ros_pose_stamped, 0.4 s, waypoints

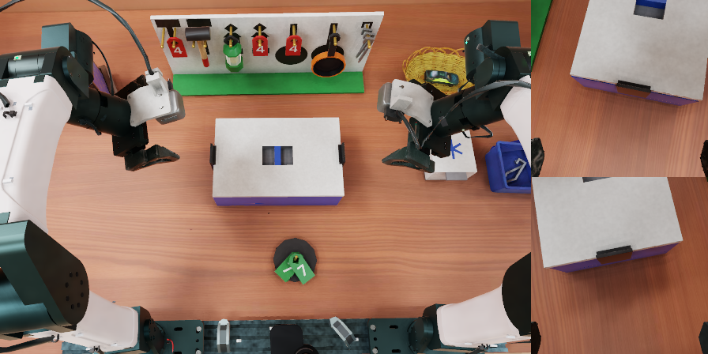R 332 -186 181, 10 53 -84, 98 -21 -1, 95. L 342 197 189, 12 -57 -81, -98 -18 -1, 95. Camera 56 26 795, 32 1 -95, -1 -100 -1
right_pose: {position: {x: 0.3319, y: -0.1861, z: 0.1813}, orientation: {x: -0.747, y: -0.603, z: -0.213, w: 0.182}}
right_gripper: {position: 0.0953}
left_pose: {position: {x: 0.3415, y: 0.1966, z: 0.1893}, orientation: {x: 0.732, y: -0.609, z: 0.238, w: 0.192}}
left_gripper: {position: 0.0949}

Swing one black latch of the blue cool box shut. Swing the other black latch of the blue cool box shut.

right_pose: {position: {x: 0.3329, y: -0.2059, z: 0.1731}, orientation: {x: -0.755, y: -0.604, z: -0.199, w: 0.161}}
right_gripper: {position: 0.0956}
left_pose: {position: {x: 0.3371, y: 0.2219, z: 0.1720}, orientation: {x: 0.746, y: -0.615, z: 0.196, w: 0.166}}
left_gripper: {position: 0.0953}
